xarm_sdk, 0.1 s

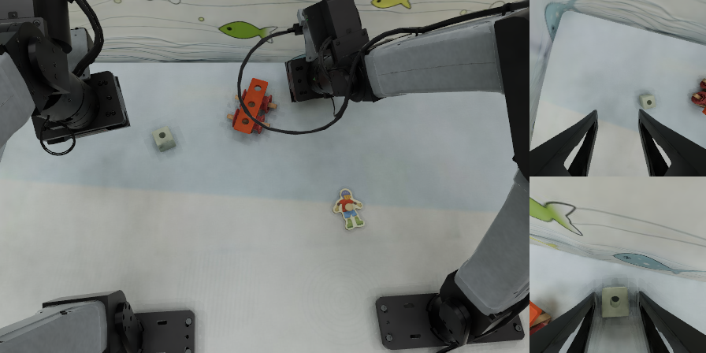R 424 -72 23, 60 14 -79, 21 -98 -1, 56. L 295 255 112, 38 8 -92, 22 -98 1, 55. Camera -8 50 574, 40 -5 -92, -7 -100 3
right.set_servo_cartesian([424.0, -71.6, 23.2, -179.5, -38.2, 12.0])
right.set_gripper_position(486)
left.set_servo_cartesian([294.5, 255.4, 112.0, 179.5, -22.7, 12.6])
left.set_gripper_position(479)

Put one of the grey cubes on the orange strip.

right.set_servo_cartesian([424.6, -70.4, 21.2, -179.5, -38.3, 12.0])
right.set_gripper_position(484)
left.set_servo_cartesian([294.4, 255.4, 111.8, 179.5, -22.7, 12.6])
